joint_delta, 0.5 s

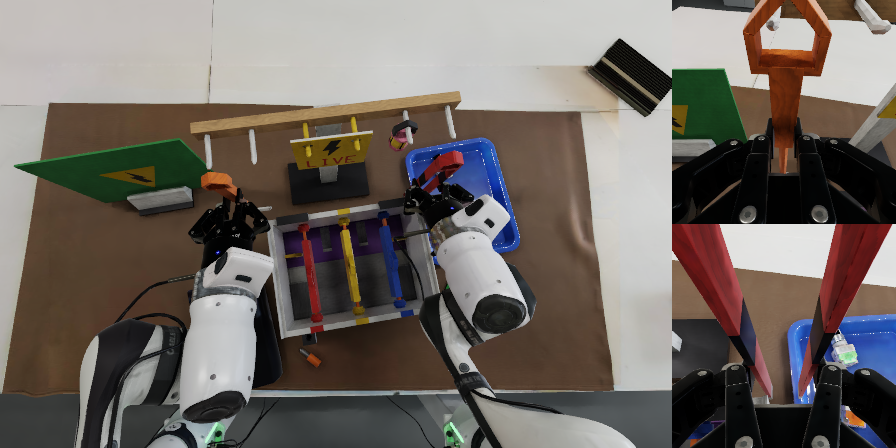R joints -75 -14 91 -132 -16 178 31, 642 -195 214, 73 5 -68, 10 -99 4, 47. L joints 41 -38 -65 -140 6 174 -48, 585 195 309, 85 13 -51, 17 -99 2, 20. Camera 454 18 866, 15 -2 -99, 0 -100 2

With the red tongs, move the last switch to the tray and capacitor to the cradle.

R461571539536470475482501 L499506507494507496505480
